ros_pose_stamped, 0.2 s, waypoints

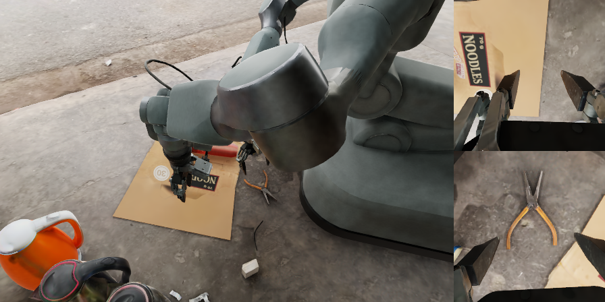R 206 103 67, -24 28 -93, 74 68 1, 97. L 380 342 198, -1 0 -100, -6 100 0, 55. Camera 149 762 869, 17 -66 -73, -97 -24 -1
right_pose: {position: {x: 0.2055, y: 0.1035, z: 0.0674}, orientation: {x: -0.394, y: -0.900, z: -0.081, w: 0.167}}
right_gripper: {position: 0.0971}
left_pose: {position: {x: 0.3803, y: 0.3418, z: 0.1977}, orientation: {x: 0.029, y: -1.000, z: -0.001, w: 0.004}}
left_gripper: {position: 0.0555}

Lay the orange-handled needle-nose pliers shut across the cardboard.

right_pose: {position: {x: 0.2006, y: 0.1050, z: 0.0632}, orientation: {x: -0.403, y: -0.896, z: -0.081, w: 0.170}}
right_gripper: {position: 0.0978}
left_pose: {position: {x: 0.3804, y: 0.3418, z: 0.1977}, orientation: {x: 0.028, y: -1.000, z: -0.001, w: 0.004}}
left_gripper: {position: 0.0566}
